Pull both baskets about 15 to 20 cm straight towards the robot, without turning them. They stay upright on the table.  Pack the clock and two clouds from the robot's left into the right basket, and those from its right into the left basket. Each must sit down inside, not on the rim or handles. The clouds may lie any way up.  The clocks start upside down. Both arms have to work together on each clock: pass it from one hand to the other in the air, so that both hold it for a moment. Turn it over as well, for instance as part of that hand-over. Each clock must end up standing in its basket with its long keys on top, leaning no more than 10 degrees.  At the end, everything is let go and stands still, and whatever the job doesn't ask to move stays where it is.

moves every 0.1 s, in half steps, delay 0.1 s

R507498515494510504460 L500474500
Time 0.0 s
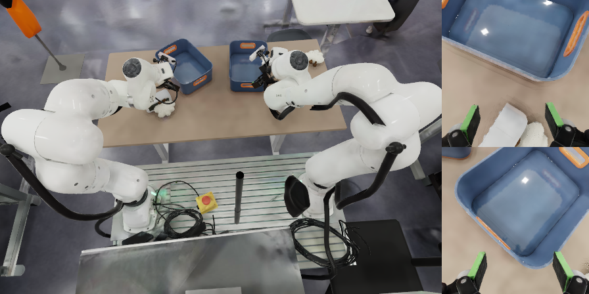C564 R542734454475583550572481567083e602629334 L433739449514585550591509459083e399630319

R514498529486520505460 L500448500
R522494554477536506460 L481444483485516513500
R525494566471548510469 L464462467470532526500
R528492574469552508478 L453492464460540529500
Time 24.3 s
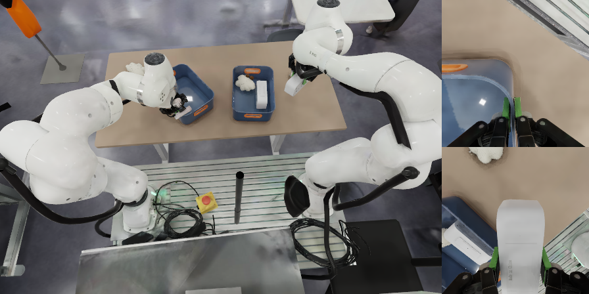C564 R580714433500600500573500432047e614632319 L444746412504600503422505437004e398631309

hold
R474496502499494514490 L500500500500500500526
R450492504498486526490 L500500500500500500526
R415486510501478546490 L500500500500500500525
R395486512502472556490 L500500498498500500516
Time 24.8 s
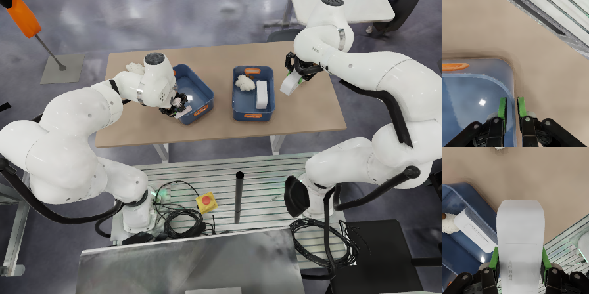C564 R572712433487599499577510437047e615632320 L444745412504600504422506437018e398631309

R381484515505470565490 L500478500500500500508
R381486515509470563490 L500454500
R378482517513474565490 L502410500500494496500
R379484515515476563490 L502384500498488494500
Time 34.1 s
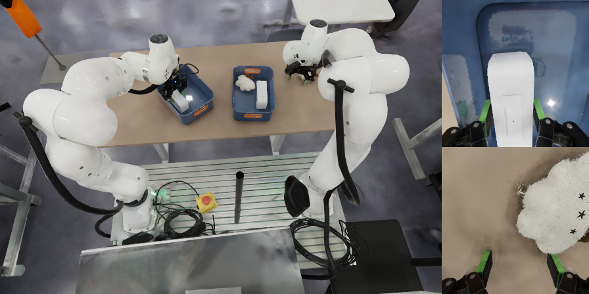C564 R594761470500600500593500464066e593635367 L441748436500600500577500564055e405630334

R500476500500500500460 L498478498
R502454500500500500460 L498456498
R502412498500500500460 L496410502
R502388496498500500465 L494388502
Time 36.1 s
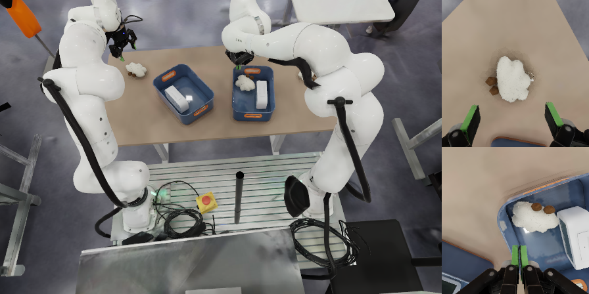C564 R513726462500600501594500465000e578637363 L379735491500600500552500585083e395648374

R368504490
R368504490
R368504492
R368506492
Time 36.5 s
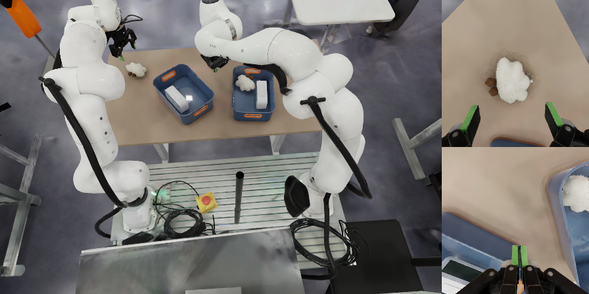C564 R486727459500600501594500465000e564647369 L379735492500600500552500585083e395648374

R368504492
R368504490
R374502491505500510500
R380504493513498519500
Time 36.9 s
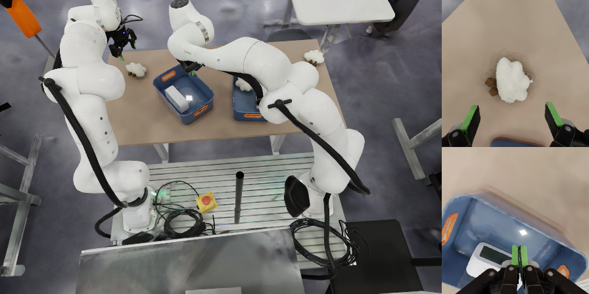C564 R458729456499600501594501465000e550662376 L379735492500600500552500585083e395648374

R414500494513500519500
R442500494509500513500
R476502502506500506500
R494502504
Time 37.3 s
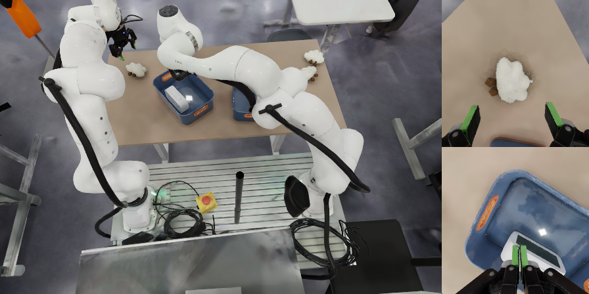C564 R442729455488599509593514466000e545668376 L379735492500600500552500585083e395648374

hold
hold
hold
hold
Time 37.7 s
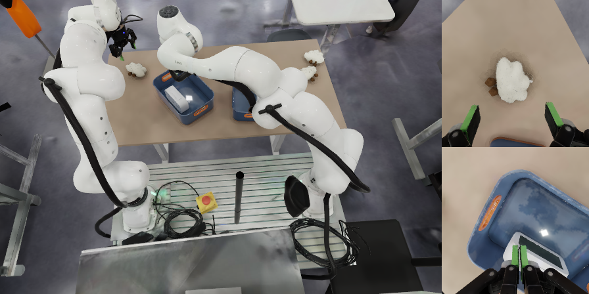C564 R441729455487599509593515466000e545668376 L379735492500600500552500585083e395648374

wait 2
R528500504498500500540 L479516506500490500494
R556502508498498498540 L459532511500482500494
R601502518498496498540 L467572512500488500500
R625504519498496498540 L492596505
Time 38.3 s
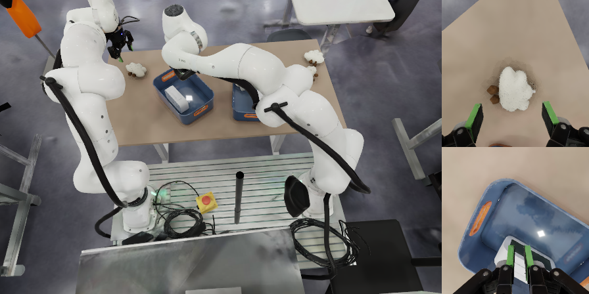C564 R450730457489599508593513466015e549662374 L374739493500600500545500589077e394650377

R639508519498496498540 L508600503
R639506519498496498540 L502588500
R635506520500496498540 L496556500
R637506522500494498538 L500538500
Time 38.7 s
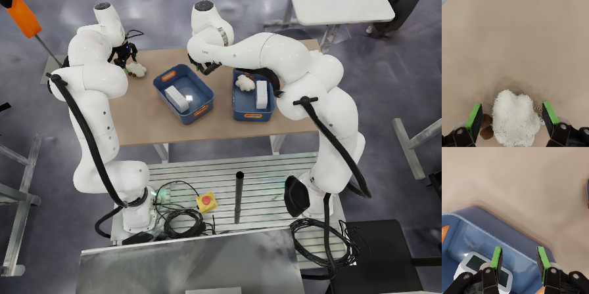C564 R478730461491599507594511468049e564647369 L374759493500600499545501589077e394654381

R637506520498494498529 L502514500502500500460
R635506520498496498521 L502504500500500500460
R635504522498496498513 L500498500500500500460
R635504522498496498500 L500498498500500500460
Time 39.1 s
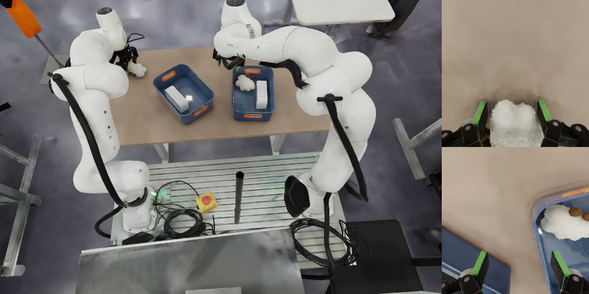C564 R507731466493600505595508471081e577639366 L374762493500600500545500589061e394655382

R637504522498494498500 L500474498500500500460
R635504522500494496500 L500450498500500500460
R635506520498496496500 L500404498500500500460
R633504522498496498500 L498380498500500500460
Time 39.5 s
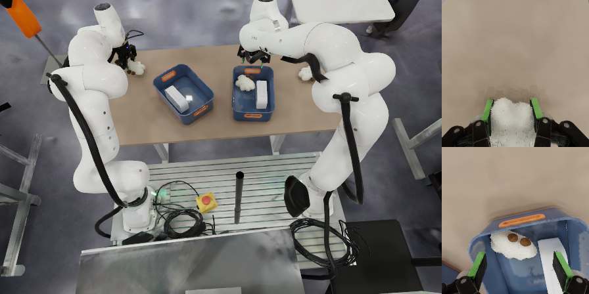C564 R536732471496600503596505474083e587635363 L374755494500600500545500589047e394654380

R637502524498496498500 L502368496
R637502524498494498500 L504368494498502500490
R633504522498494496500 L546402479498518500490
R635504524 L583432464498532502490
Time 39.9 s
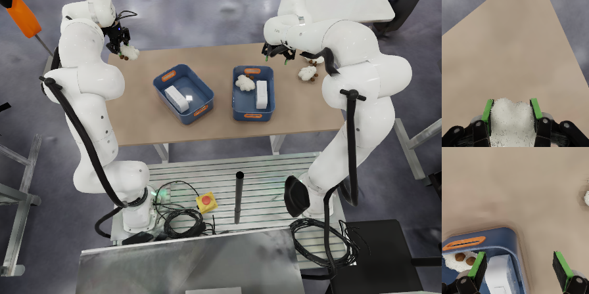C564 R565733475498600502597503477083e594633362 L375728493501600500547499588047e395648374

R631504522498496496500 L618478451500540502490
R625502521498494498500 L620498447502544502490
R587502517 L616512447502546500490
R559502516498498498500 L618510447500546500490
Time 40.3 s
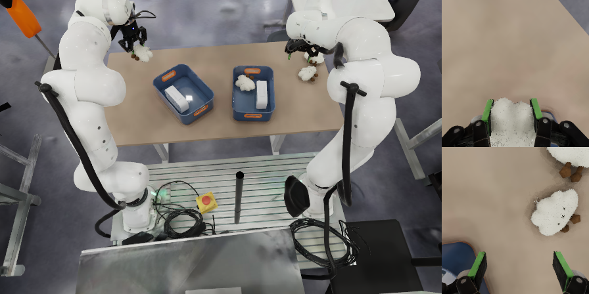C564 R592734479500600501598500480083e598633364 L399723484500600500572500570047e400641365

R519502509 L620506449500546500490
R506500506 L618504451502544500490
L616506449502544500490
L618506447502546502490
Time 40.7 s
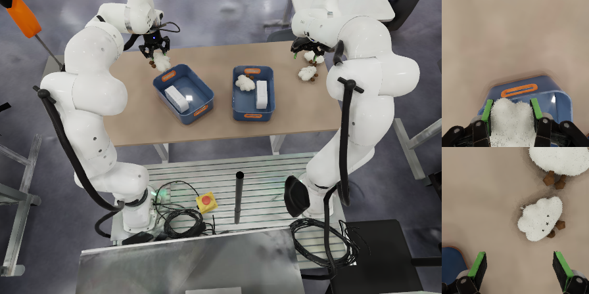C564 R597734481501600500598499480083e598634366 L425724473501600499591500542047e405637357

L620506449502546502490
L620506451502544500490
L618506451500544500490
L616506451500546500490
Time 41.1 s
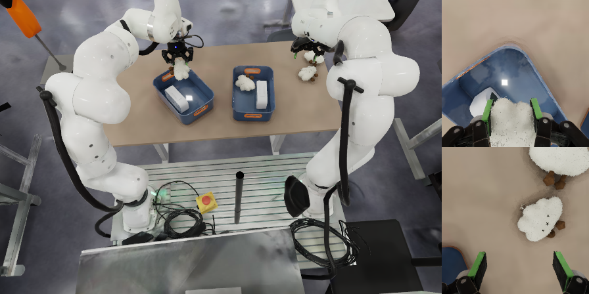C564 R597734481501600500598499480083e598634366 L451726462500600500600500509047e409636352

L618506451502546500490
L620506453502544500490
L620508455502544500490
L622506455500546500490
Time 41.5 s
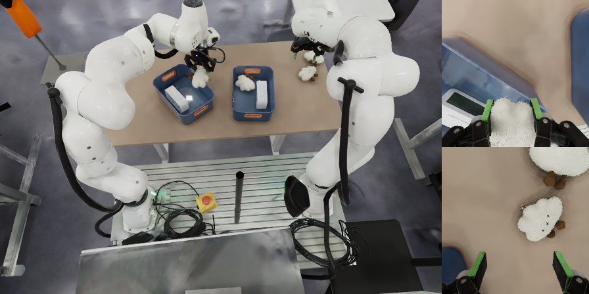C564 R597734481501600500598499480083e598634366 L477727451501600500597499475047e414636352

L620506457500546500490
L620504455500544502490
L620504455500544502490
L622504455500546502490
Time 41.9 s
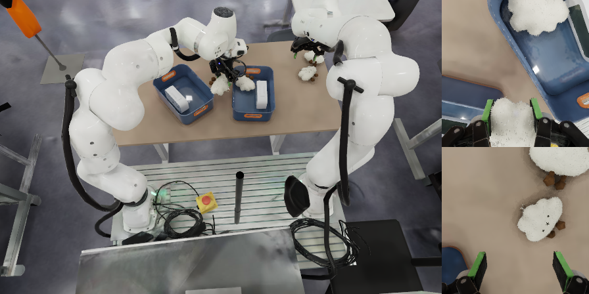C564 R597734481501600500598499480083e598634366 L503728441501600500583499444047e422640355

L615504459500544500490
L609502460500540500490
L578500472500528500490
L554500482502520502490
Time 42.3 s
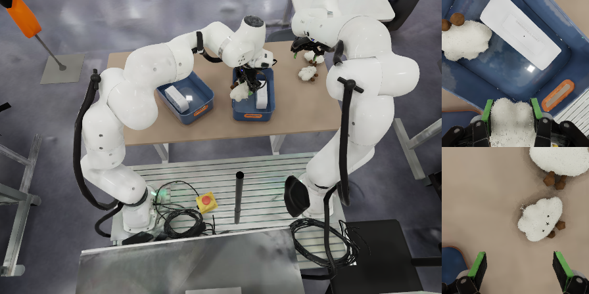C564 R597734481500600500598500480083e598634366 L526730431501600499562499421047e431645360

L518498497502510500490
L506496500
L498498502
L498498500
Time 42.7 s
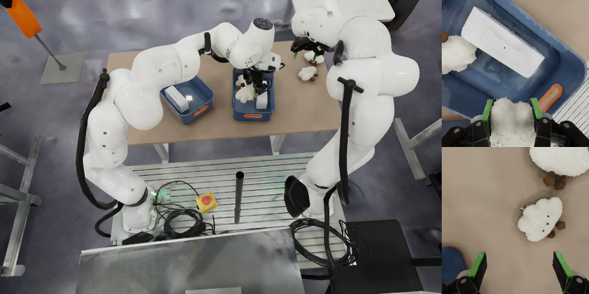C564 R597734481500600500598500480083e598634366 L531730430500600500557500418047e434648361

hold
hold
hold
hold
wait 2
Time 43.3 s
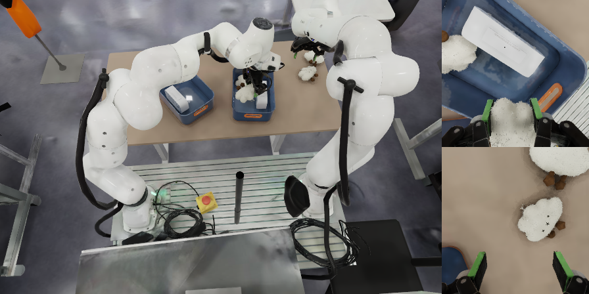C564 R597734481500600500598500480083e598634366 L531730430500600500557500418047e433647361

hold
R504500496500514500500 L500526500500498500490
R508502495500528500500 L500554500500496500490
R513506489500540500500 L502588502
R515506487500548500500 L504600504
R515506485502552500500 L502590502
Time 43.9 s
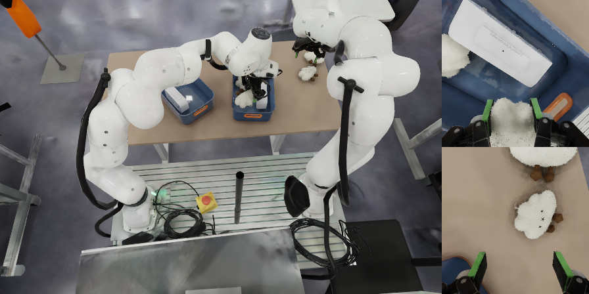C564 R599735480500600499591499458083e598634365 L531742430500600499558499418047e434649363

R517504487502552500500 L502576502
R515514485502550500500 L502548502
R515520487500550498500 L502536502
R509560493500528498500 L502516502500498502514
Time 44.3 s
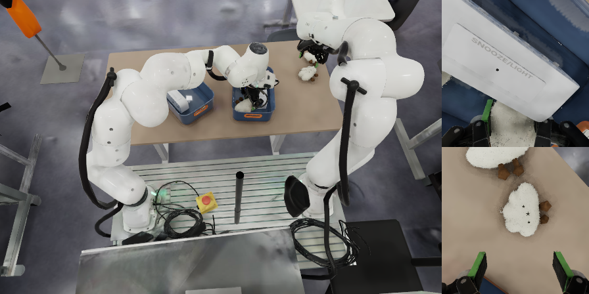C564 R603737477500600500568500427083e599634365 L531756430501600500558499418047e436652366

R502590498 L502504502500498502512
R500606502 L502498502500500500512
R500592504 L502498502500500500507
R498554502 L500480500
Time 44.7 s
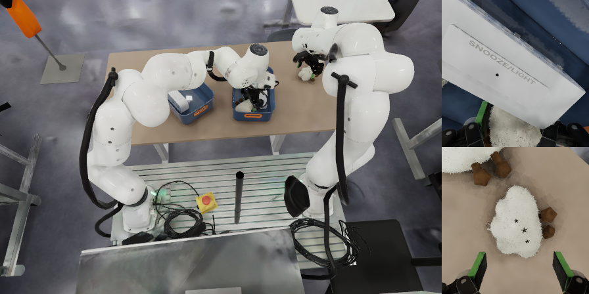C564 R603755477501600499562499422083e596636370 L531757430500600499558499419059e436652366

R500536500 L502458502
R500514500502500502460 L500418500
R500502500502500502460 L500396498
R500496500500500500460 L498386496500500502524
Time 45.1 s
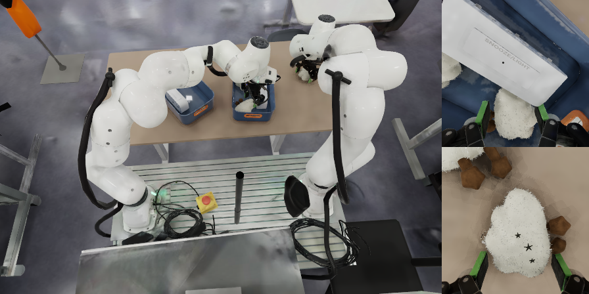C564 R603762477500600500562500422075e595638374 L531746430501600500559500419059e435650364

R498496498500500500460 L498392496500500502524
R498472498500500500460 L502422498498500500521
R500448498500500498460 L502446498498502500512
R500400496500500498460 L500482500
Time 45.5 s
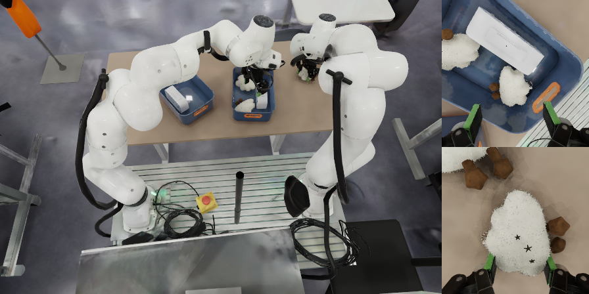C564 R603759477500600500562500422056e596637372 L531726430500600500559500419081e434647360

R500374496500500500460 L500496498
R500362496
R502366496
R500404498
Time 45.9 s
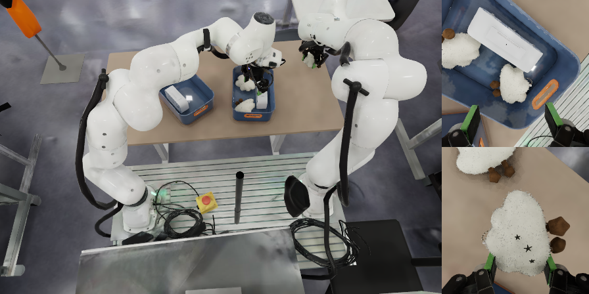C564 R603733477499600501562501422056e601633362 L531725430500600500558500419083e434647360

R500434498
R502476498
R502492498
hold
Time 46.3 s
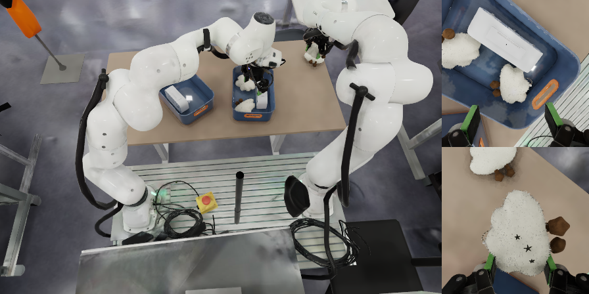C564 R603722477499600500562500422056e602632359 L531725430500600500558500419083e434647360

hold
hold
hold
hold
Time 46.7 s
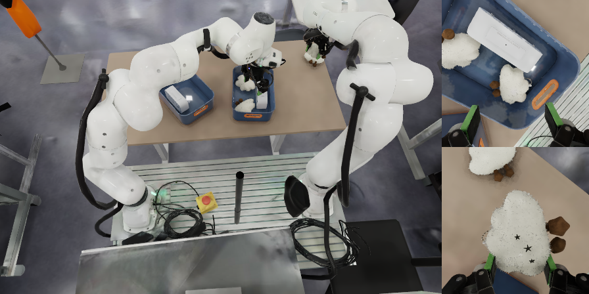C564 R603722477500600500562500422056e602632359 L531725430500600500558500419083e433646360

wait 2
R474502496500498500490 L476498504
R448502492500496500490 L449496506
R405504487500494500490 L405492511
R387506483500492498490 L381488509
R375508481500492498490 L369490510
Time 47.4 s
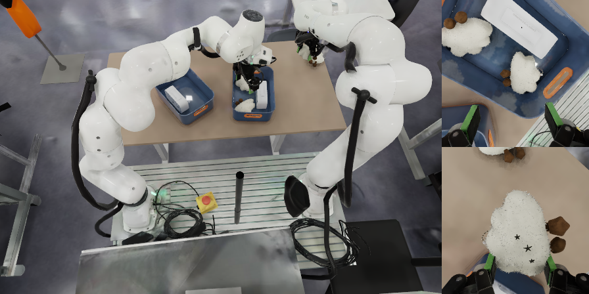C564 R590722475500600500565500424056e601631358 L518723432500600500558500419083e427642356

R375508483500492500490 L369492510
R375506483500492500490 L369494510
R373506484500492500490 L369494510
R369508484498492500490 L369492510
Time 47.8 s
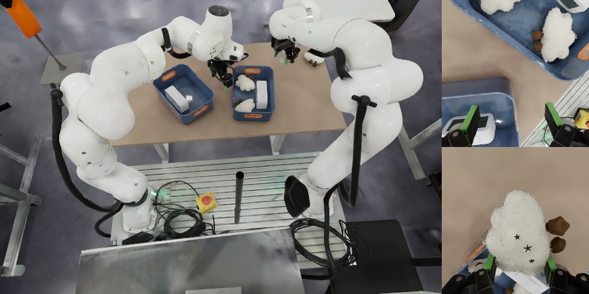C564 R563723470501600500570500429056e596632358 L491721435500600500558500419083e415634345

R371508486498492502490 L369492510
R373508486498492502490 L369492512
R371506484500492500490 L369492510
R369506482500492500490 L371492510
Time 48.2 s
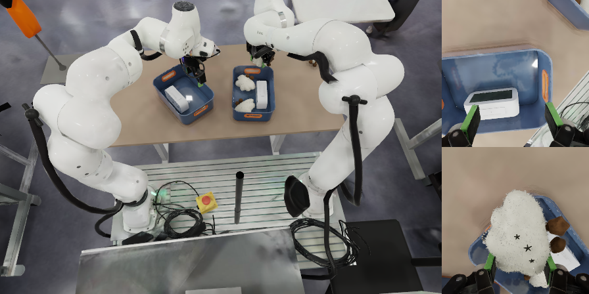C564 R536725466500600500575500434056e588634361 L464719438500600500558500419083e408631334

R369506484498490500490 L371492510
R373508484498490500490 L371490510
R371508486498492500490 L369492510
R369506484498492500490 L369490510
